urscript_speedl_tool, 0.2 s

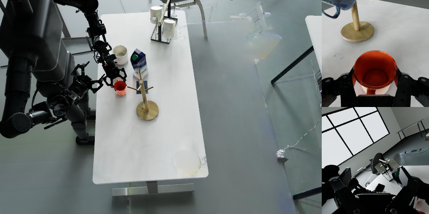R -310 1096 774, 57 -8 82, 73 50 -46, 88. L -240 1390 840, 44 55 -71, -85 -1 -53, 66. Camera 1443, 0 89 46, 100 0 0

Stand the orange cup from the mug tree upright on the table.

speedl(in_tool([0.000, 0.000, 0.000, 0.00, 0.00, 0.00]), a=5) # right
rq_move(1) # right
speedl(in_tool([0.013, -0.002, 0.001, 0.00, 0.03, 0.01]), a=5) # left
rq_move(164) # left
